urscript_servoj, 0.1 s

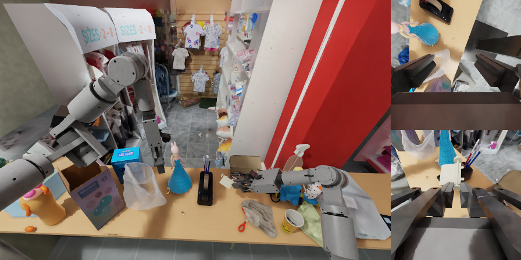R joints 108 -96 -63 -110 34 98 -48, 553 -194 182, 42 57 -71, 80 -60 -1, 11. L joints 6 87 -47 -82 -79 122 -17, 507 127 369, -7 -6 -100, -96 -27 9, 73. Torso joints 59. Base. Camera 101 1 814, 81 0 -58, 0 -100 0
servoj([1.8866, -1.6758, -1.0962, -1.9141, 0.5904, 1.7067, -0.8337]) # right
rq_move(216) # right
servoj([0.1048, 1.5148, -0.8161, -1.4382, -1.3825, 2.1348, -0.2968]) # left
rq_move(5) # left
set_torso([0.059])
set_base([0.000, 0.000, 0.0000])

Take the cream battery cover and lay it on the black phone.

servoj([1.8642, -1.6713, -1.1122, -1.9514, 0.5505, 1.6733, -0.7611]) # right
rq_move(255) # right
rq_move(2) # left
